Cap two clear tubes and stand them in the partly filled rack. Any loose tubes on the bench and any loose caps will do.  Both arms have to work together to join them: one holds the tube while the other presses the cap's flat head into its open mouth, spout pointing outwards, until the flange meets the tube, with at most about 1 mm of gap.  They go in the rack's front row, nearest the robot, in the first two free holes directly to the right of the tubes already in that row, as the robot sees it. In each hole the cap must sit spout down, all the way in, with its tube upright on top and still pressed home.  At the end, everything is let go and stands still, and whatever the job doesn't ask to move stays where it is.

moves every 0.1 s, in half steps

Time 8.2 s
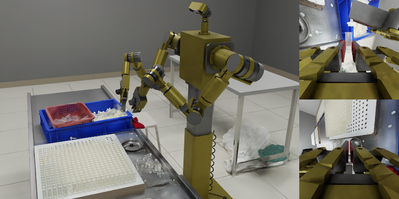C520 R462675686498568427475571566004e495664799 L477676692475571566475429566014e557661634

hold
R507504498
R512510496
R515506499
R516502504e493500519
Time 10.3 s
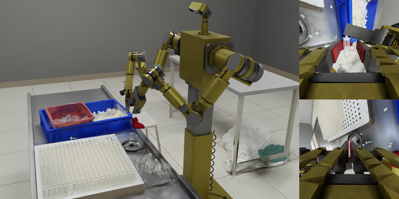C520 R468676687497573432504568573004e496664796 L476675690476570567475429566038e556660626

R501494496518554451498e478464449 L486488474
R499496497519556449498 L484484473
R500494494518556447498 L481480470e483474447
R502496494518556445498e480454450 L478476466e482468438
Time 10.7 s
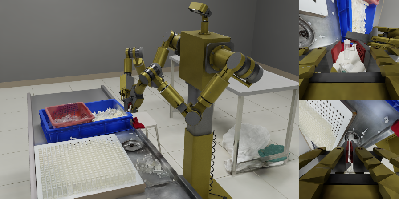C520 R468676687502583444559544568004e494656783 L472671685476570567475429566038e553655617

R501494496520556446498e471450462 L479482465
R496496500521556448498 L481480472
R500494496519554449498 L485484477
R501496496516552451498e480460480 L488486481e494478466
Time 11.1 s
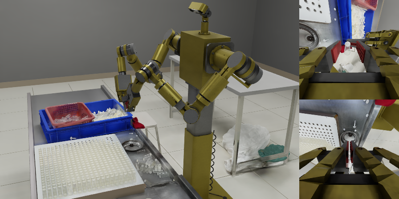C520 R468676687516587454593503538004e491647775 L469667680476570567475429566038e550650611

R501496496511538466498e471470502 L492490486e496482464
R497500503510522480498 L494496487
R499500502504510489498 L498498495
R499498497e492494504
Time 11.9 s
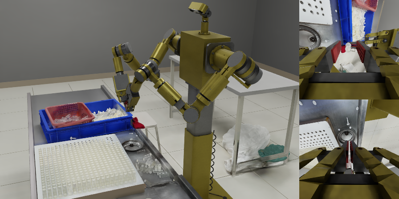C520 R468676687522587455596488524004e487643775 L468666678476571567475429566038e549648607

L501498496500500500487
L505496493500500500487
L501496496500500500476
L500500500500500500488
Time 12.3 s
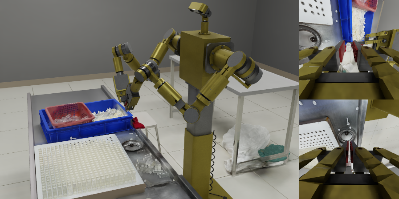C520 R468676687522587455596488524004e487643775 L468666677476570567475429566016e550648607

L500502500500500500492e503496486
L499502502e502496484
hold
hold
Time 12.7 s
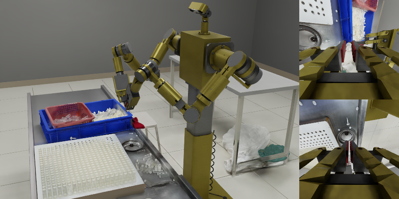C520 R468676687522587455596488524004e487643775 L468666677476571567475429566014e550647605

L500500500500500500507
hold
R500500500502500501519
R500500500502500501519
R500498500500500500517e486498516
R500500500500500500505e485498518
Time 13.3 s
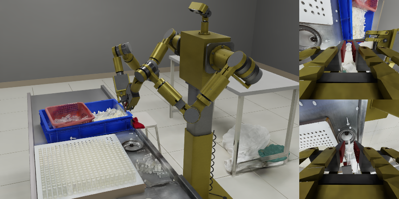C520 R468676687522587456596488523021e485642776 L468666677476571567475429566014e550647605

R493486512
R492468516
R475458540505518498500e465480530 L496504492494510504500
R460454562512536496500e456478544 L493506485488520508500
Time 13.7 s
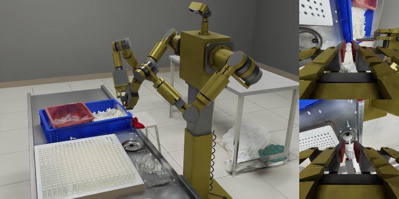C520 R464669693519588456598485513021e481639779 L468666676477572566481430569014e548644604

R446486576520554497507 L487510467480538514500
R444514575525570494507 L480514456472554517500
R449528575527576491509 L473514447469560521500
R450528573527576491506e486496520 L471514445466564524500
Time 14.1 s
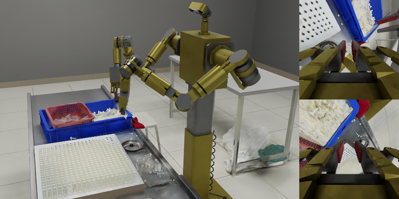C520 R453671709504595468589482458029e479639783 L463671666492583556523447582014e539627603

R450530573529574491508e480486520 L473514445464566523500
R443530579531574492506 L473514445464566523500
R446530576529576491508 L471516445466566524500
R450530573527576491506 L471516445466566524500
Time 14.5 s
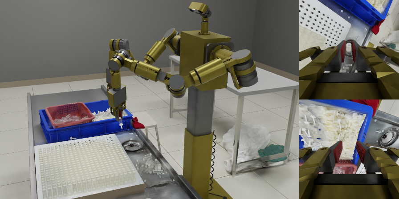C520 R441679727498599490549492413036e476637785 L458675654500594534570476567014e531609610

R462552556522558493506 L473518445466564524500
R472574541517542495500e494508521 L475522446466564522500
R487566523508522496500e494512528 L487538461477542515500
R495548513 L498552476488520508500
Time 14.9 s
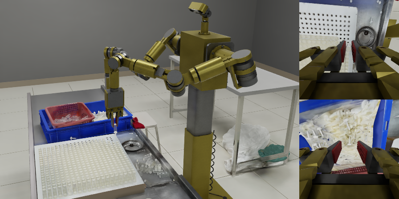C520 R436691733500600499524499403039e476637787 L454681645495599515592499538014e530607613

R501532503 L504544482495510502500
R502524501 L505526493
R500512500 L503518497
Re488492515 L503518497
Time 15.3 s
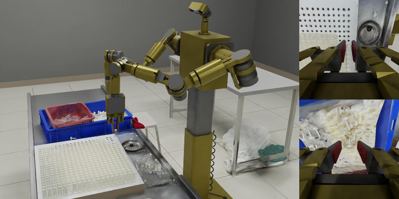C520 R437695733500600499524499403039e476639788 L455687643495599514593500536014e531611611

Re489492513 L501510498
hold
hold
hold
L500510494
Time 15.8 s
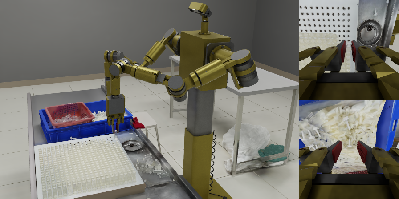C520 R437695733500600499524499403039e475639790 L455688643495599514593500536014e531612610

L498518489500504500500
L501524492
L505530493
L504532495
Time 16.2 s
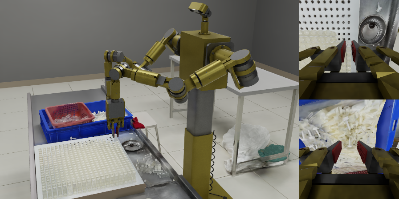C520 R437695733500600499524499403039e475639790 L455693641495599514594500534014e532614610

L503530497
L503530499
L501532498
L500526500
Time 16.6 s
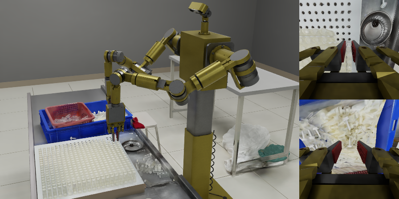C520 R437695733500600499524499403039e475639790 L455699640495599514594500534014e532617610

L502520501
L502510501
L501502498
hold
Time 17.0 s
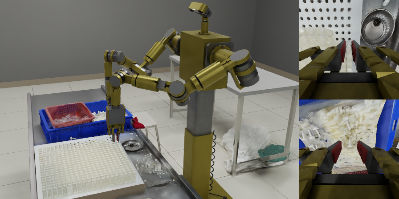C520 R437695733500600499524499403039e475639790 L455701640495599514594500534014e533618610

hold
L500500500500500500514
L500500500500500500514
L500500500500500500511
hold
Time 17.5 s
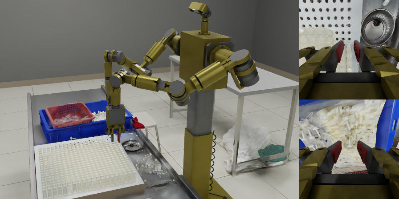C520 R437695733500600499524499403039e475639790 L455701640495599514594500534025e533618610

hold
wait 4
L500482500
L500464500
L508456495497522501500
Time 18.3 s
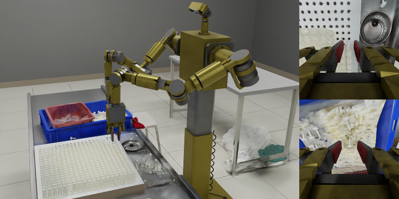C520 R437695733500600499524499403039e475639790 L456697640496599514595500530025e533617609

L519452490497544503500
L525472484493562506510
L531492479493576508510e513526475
L538502478493580506513e517534477
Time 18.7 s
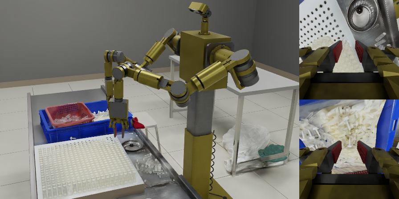C520 R437695733500600499524499403039e475639790 L461692637497599511598505480034e534617604

L537504480493580506508
L536506477493580506510
L538504478493580506507
L538504478494580504505e518528479
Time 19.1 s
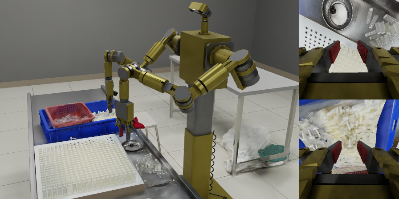C520 R437695733500600499524499403039e475639790 L469692632498600507567506426043e538621597

L539504476492580504500e518532485
L537504482495580502500
L538504478495582502500
L539510476493580502500
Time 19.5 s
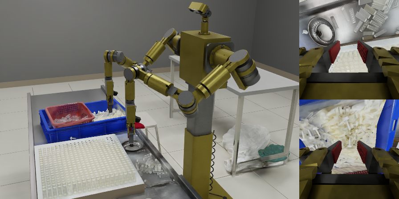C520 R437695733500600499524499403039e475639790 L477693628499600503509503400043e542625592

L539518476494580500500e523526479
L530544481496566500500e525542490
L521572491497550501500
L515564495498528499500
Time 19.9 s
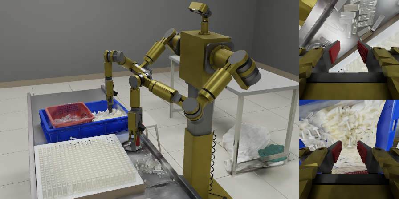C520 R437695733500600499524499403039e475639790 L483703624500600500465500406043e547631589

L507548498499508497500
L502532501
L501522498
L500512500
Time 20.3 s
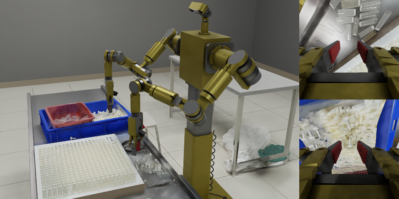C520 R437695733500600499524499403039e475639790 L483709624500600499462500407043e548634589

hold
hold
hold
R501514498500500500483 L502510501500500500487
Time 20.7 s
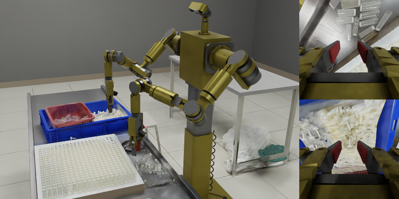C520 R436695733500600499524499403037e475639790 L483709624500600499462500407042e548634589

R499526497500500500483 L504522500500500500487
R501542498500500500480 L504536500500500500489
R501552498 L503546499
R502546501 L503540499
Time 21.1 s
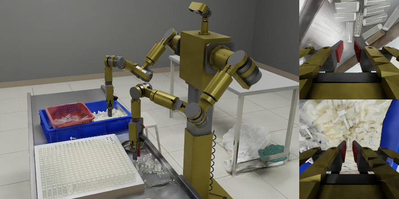C520 R436704732500600499524499403015e477642791 L483717625500600500462500407027e550637590

R501534503 L502530501
R501520503e493500512 L505518498
R500512500e491494512 L510512495
R497508503502502501495 L507506498500500500489e510514502
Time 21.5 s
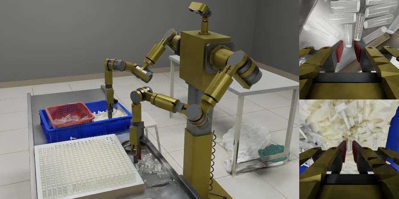C520 R436708733500600499525499403014e476643793 L484721623500600499463499407026e551639590

R499504502502502501495 L502504501500500500489e507512505
R500502500500500500488 L501504503500500500484
R500502500500500500494 L499500502500500500494
hold
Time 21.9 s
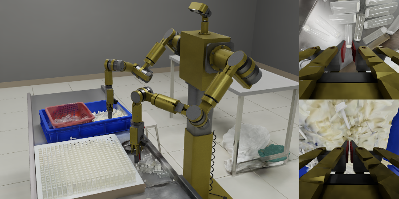C520 R436708733500600499524499403004e476642793 L485721623500600499463499407014e552640590

Re495496507
Re493496506
L500500500500500500505
R500482500 L500480500
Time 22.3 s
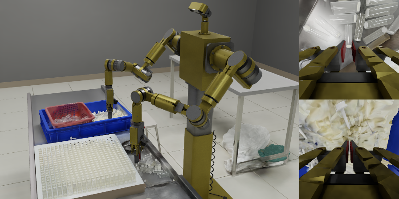C520 R436708733500600500524500403004e475641793 L485720623500600499462499407014e551640590

R500462500 L500460500
R498426499 L497426508504484500500
R498400499 L498400518508468496500
R502392484493474506498 L496414535511444493500
